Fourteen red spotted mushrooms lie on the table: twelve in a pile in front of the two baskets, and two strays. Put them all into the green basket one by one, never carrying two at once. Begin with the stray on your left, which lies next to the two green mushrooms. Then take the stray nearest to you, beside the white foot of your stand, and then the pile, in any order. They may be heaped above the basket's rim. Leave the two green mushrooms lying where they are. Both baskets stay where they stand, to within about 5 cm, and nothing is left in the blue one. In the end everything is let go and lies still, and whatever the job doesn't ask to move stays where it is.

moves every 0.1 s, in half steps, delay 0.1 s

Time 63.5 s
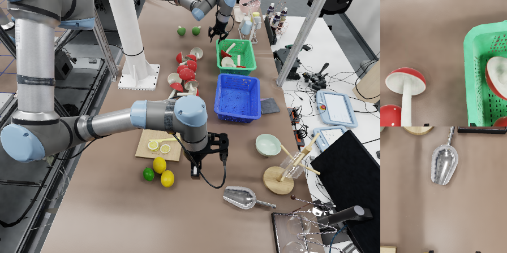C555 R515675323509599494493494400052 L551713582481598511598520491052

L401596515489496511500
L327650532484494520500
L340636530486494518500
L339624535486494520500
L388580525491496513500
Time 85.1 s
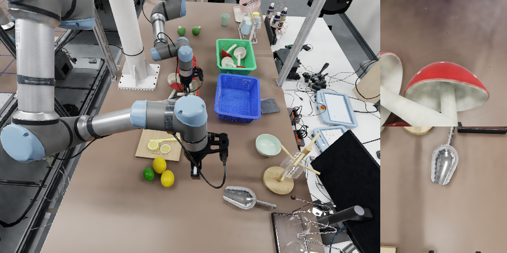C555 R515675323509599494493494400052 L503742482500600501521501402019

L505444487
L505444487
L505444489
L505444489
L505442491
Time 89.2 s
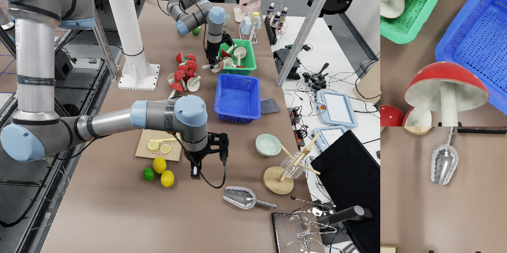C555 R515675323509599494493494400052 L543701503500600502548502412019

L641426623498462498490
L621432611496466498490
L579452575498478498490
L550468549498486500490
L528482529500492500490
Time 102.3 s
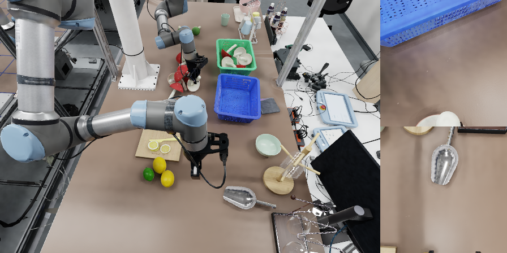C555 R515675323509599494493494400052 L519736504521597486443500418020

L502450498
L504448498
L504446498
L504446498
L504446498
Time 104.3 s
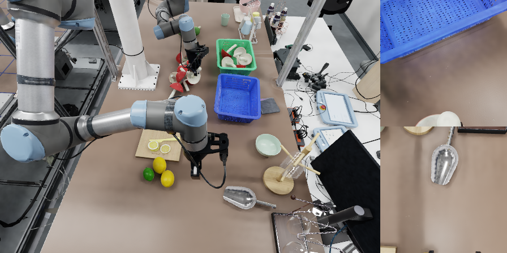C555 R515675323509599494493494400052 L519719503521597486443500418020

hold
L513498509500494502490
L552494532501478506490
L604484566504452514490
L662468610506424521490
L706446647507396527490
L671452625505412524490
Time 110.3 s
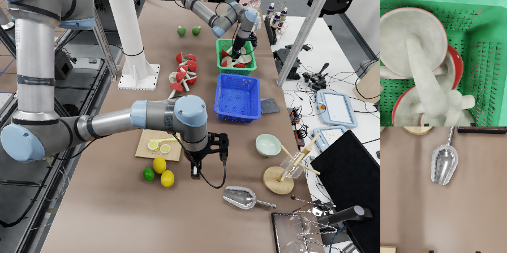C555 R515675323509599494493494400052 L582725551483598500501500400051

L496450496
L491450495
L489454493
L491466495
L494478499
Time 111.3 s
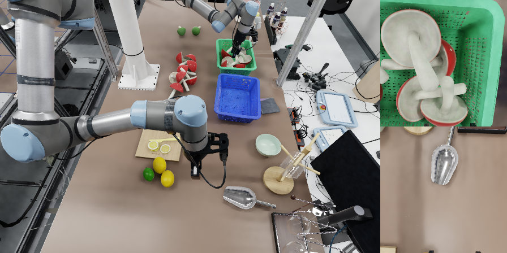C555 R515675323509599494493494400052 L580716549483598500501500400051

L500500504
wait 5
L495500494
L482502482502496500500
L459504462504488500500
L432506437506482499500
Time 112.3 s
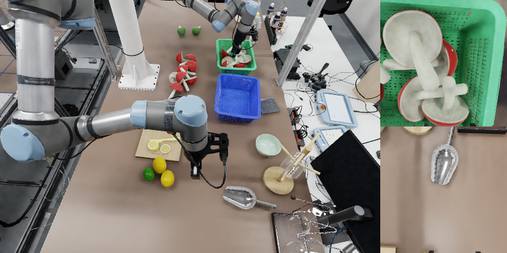C555 R515675323509599494493494400052 L580716549483599500502500400051

L401506413508474499500
L375504392510466497500
L351500376510460497500
L328496367509454495500
L311492361509448495500
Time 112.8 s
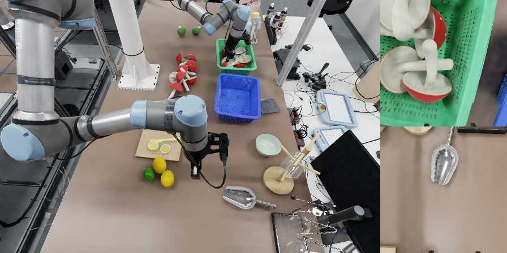C555 R515675323509599494493494400052 L566717537484599502516505401051

L297484360507444493500
L287478364507442493500
L284472372505442493500
L287466382503442494500
L295460395502444496500
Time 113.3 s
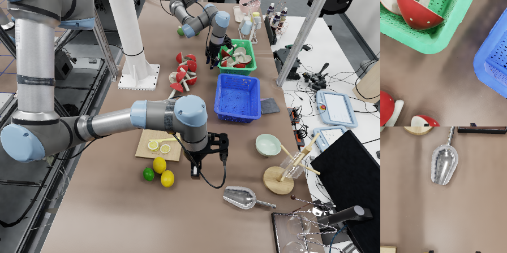C555 R515675323509599494493494400052 L536715517486599502544508410051

L308458407502446496500
L326458421500452498500
L350460437500458498500
L377464450498466498500
L409472464498474498500
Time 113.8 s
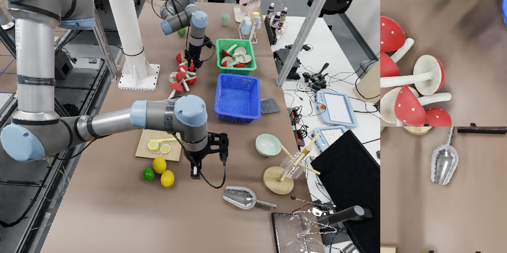C555 R515675323509599494493494400052 L509710504488599500566508425051

L441480477498484500500
L464488484500490500500
L481492490
L489494493
L493496495
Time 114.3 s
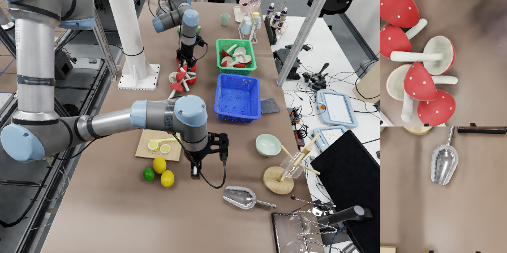C555 R515675323509599494493494400052 L500707501488599498573507432051

L495496494
L496498496
L498498496
hold
hold
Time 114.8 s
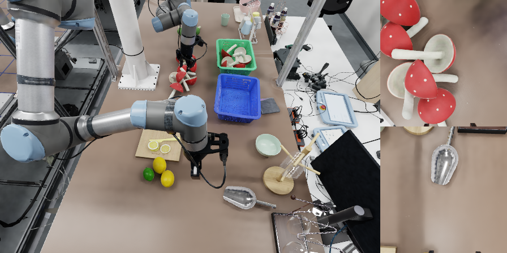C555 R515675323509599494493494400052 L499707501488599498573507432051

hold
L491518493500496500500
L465562472502488500500
L428618448502478498500
L391666430504468498500
L370686424504464498500
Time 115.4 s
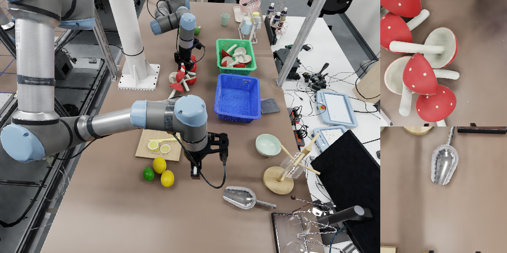C555 R515675323509599494493494400052 L494715496489599498577507436051

L380664435504468498500
L410618456502476498500
L443572474502486500500
L468540488500492500500
L485520494
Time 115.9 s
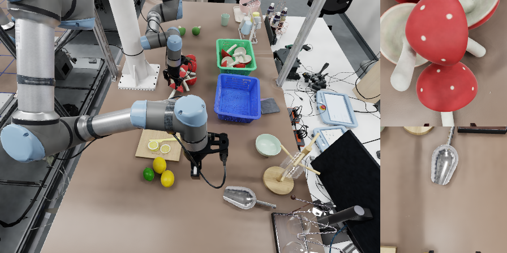C555 R515675323509599494493494400052 L480734489490600498584507447051

L494510497
L498506500
hold
hold
hold
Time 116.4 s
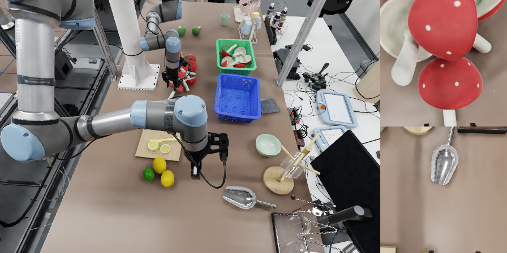C555 R515675323509599494493494400052 L479735488490599498585507448051

hold
L504512500506496503490
L508522497513494509490
L511530493520490514490
L515528488520490514490
L509532491520490514500
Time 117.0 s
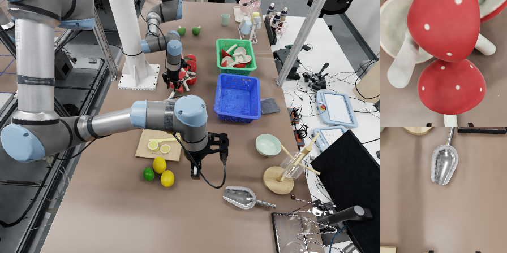C555 R515675323509599494493494400052 L479738488487599502586512450043

L504534496520490514500
L498538498518490514500
L496540500518490514500
L494540503513492511500
L492542503509494507500
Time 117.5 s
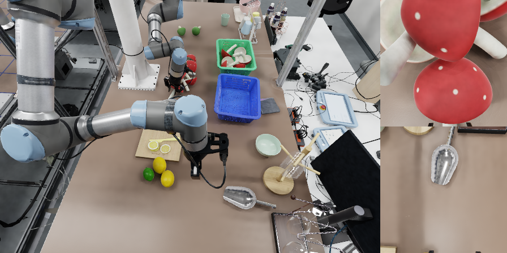C555 R515675323509599494493494400052 L480745488480597511587523456041

L494534501504496504500
L494530501
L492526499
L492524499
L492522499
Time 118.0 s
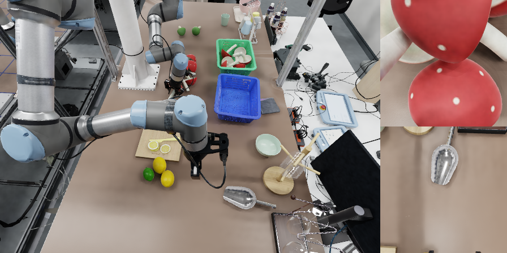C555 R515675323509599494493494400052 L479750489477596514587527459041

L494516499500500500460
L496510498500500500460
L498506500500500500460
L498504498
L498502498500500500468
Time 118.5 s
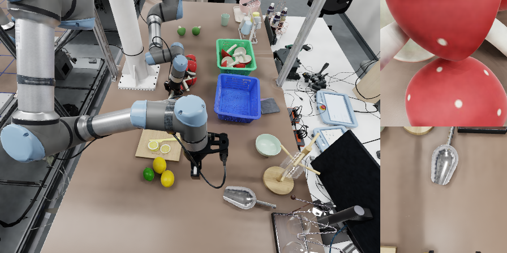C555 R515675323509599494493494400052 L478753489477596514587527459025

L498502498500500500481
L497496494500500500481
L495490491500500500481
L492480485
L490470481
L489462477
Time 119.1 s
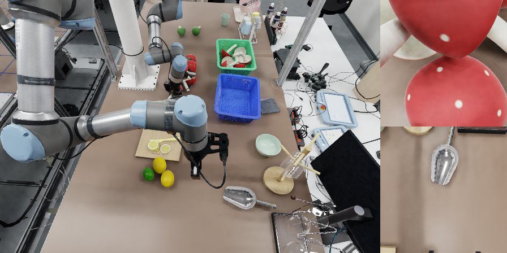C555 R515675323509599494493494400052 L477753489477596514587527459019

L492464479
L492460479
L494456481
L494452481
L494458483
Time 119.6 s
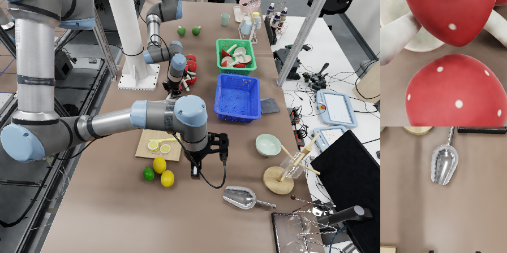C555 R515675323509599494493494400052 L476748486477596514587527459019

L494456485
L496454484
L496450486
L497456488
L497454490
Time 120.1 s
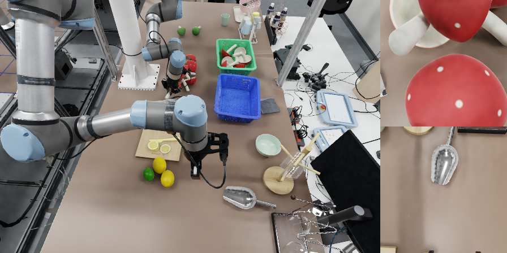C555 R515675323509599494493494400052 L475742484477596514587527459019

L499452490
L499448490
L501454492
L501452494
L503452494
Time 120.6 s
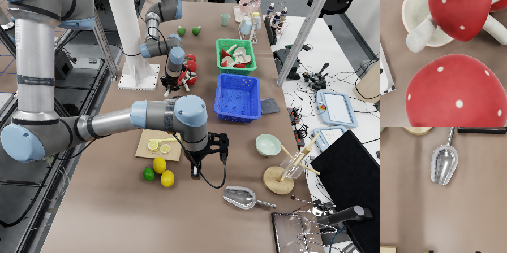C555 R515675323509599494493494400052 L474736483477596514587527459019

L504448496
L504454496
L504464496
L504476496
L504484496
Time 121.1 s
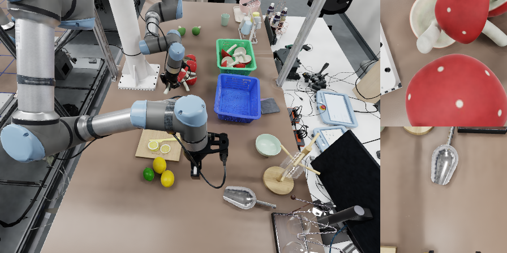C555 R515675323509599494493494400052 L474730483477596514587527459019

L504488496
L504492498
L502494498
hold
hold
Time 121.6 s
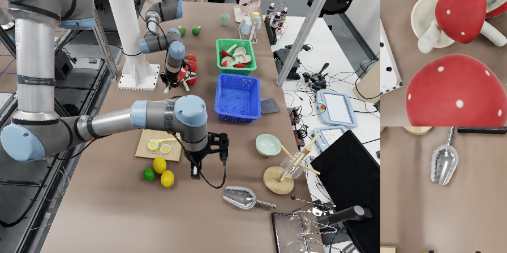C555 R515675323509599494493494400052 L475728483477596514587527459019

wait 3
L511482505
L540428516498502500490
L575354536494504501490
L604284561490506499490
L589312554492506499490
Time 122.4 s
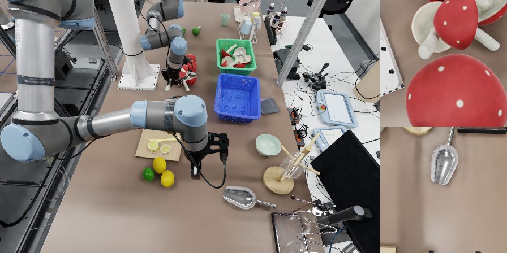C555 R515675323509599494493494400052 L479720484477596513587526458019

L589290576490506499490
L576298586490506497490
L562324581492506499490
L542374566494504499490
L525422543
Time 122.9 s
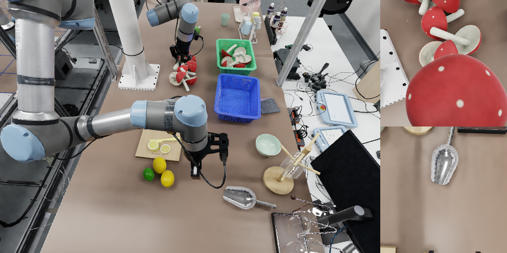C555 R515675323509599494493494400052 L492689494478597508586523454019

L513460527
L506484515
L503494510
L503500506
L500502504
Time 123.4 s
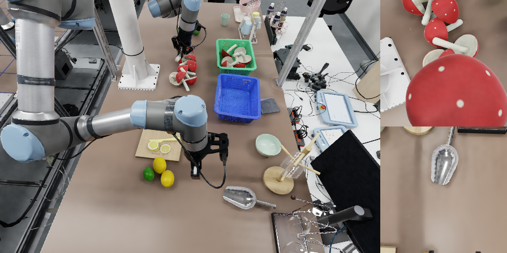C555 R515675323509599494493494400052 L494682498479597507585522453019

hold
hold
L510510503
L542532511496502500490
L588562528492504501490
L645598554486506500490
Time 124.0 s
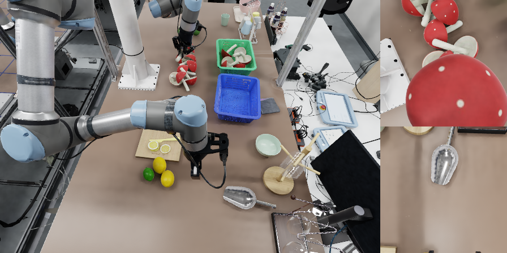C555 R515675323509599494493494400052 L496683499478597507585522453019

L699628586480510500490
L670606577482508500490
L700618610480510498490
L724622645475512497490
L683598624479510496490
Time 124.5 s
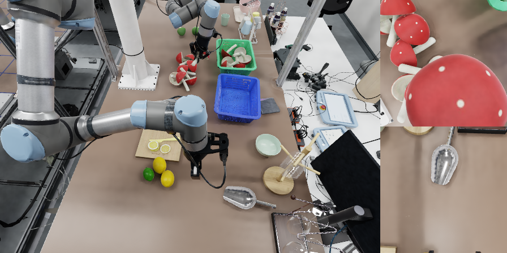C555 R515675323509599494493494400052 L521699510478598499583518448019

L706600661477512495490
L649570626483510496490
L667574660481512494490
L675570689479514494490
L641556657481512494490
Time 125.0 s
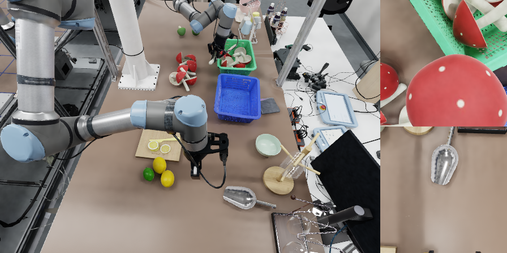C555 R515675323509599494493494400052 L548713531480598490580510441019

L638550669481512494490
L617540660483510494490
L594532634485508496490
L566520597489506495490
L539512560494504497490
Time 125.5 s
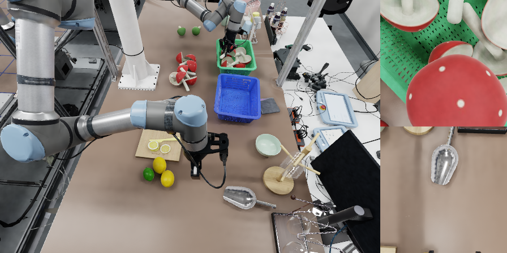C555 R515675323509599494493494400052 L568720555482597482577502436019

L520506532
L510504515
L505502507
L502502502
L502500500
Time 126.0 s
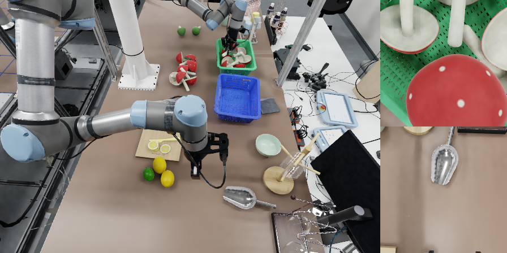C555 R515675323509599494493494400052 L572721561483597480576500435019

hold
hold
L507506493493488507490
L513514488483476512490
L517520486476464517490
L518526486470458520490
